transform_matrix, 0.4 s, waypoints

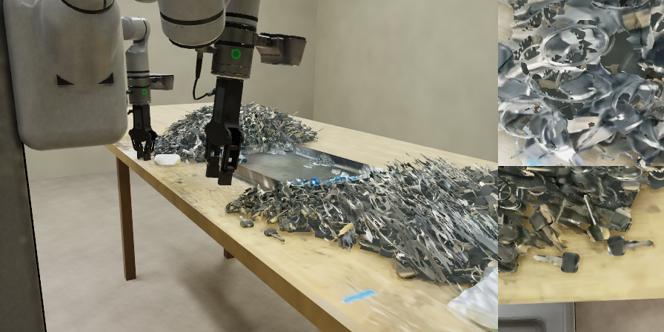R 138 -329 118, -14 0 -99, -2 -100 0, 39. L 195 281 13, 1 0 -100, 40 -92 0, 20. Camera -143 -946 298, 46 85 -25, 88 -47 0
right matrix: 0.990 -0.024 -0.141 0.138 -0.024 -1.000 0.003 -0.329 -0.141 0.000 -0.990 0.118; gripper: 0.039
left matrix: 0.915 0.402 0.005 0.195 0.402 -0.915 0.000 0.281 0.005 0.002 -1.000 0.013; gripper: 0.020

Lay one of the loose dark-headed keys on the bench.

right matrix: 0.990 -0.024 -0.140 0.138 -0.024 -1.000 0.003 -0.329 -0.140 0.000 -0.990 0.118; gripper: 0.038
left matrix: 0.916 0.401 0.006 0.195 0.401 -0.916 0.001 0.281 0.006 0.002 -1.000 0.057; gripper: 0.014
